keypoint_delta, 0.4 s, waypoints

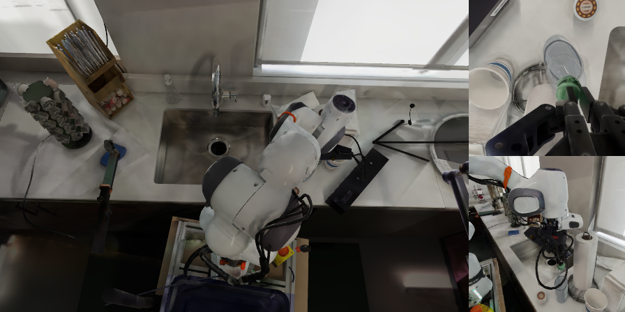R 323 1038 524, 1 100 4, -100 1 -1, 12. Camera 1278, 1 90 44, 100 -2 0

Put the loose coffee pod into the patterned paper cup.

R479484429532506528418479564
